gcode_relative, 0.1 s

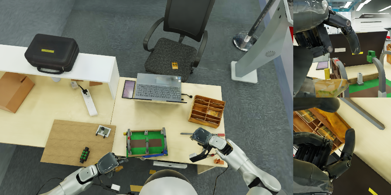R 401 -255 129, 15 1 -99, 53 84 9, 28, tips 27 109 126, 18 143 135, 2 107 74, -19 110 78, -39 109 74. L 235 164 192, 29 -58 -76, -63 48 -60, 42, tips 55 -107 118, 61 -156 130, 28 -105 68, 7 -114 72, -12 -119 68. Camera 74 43 1320, 46 1 -89, 5 -100 1

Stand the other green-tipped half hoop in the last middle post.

T1 G91 G1 X0.3 Y-11.4 Z-6.6 A-1.6 B-1.6 C1.1 S25.6
T2 G91 G1 X0.0 Y0.0 Z0.0 A0.0 B0.0 C0.0 S39.8
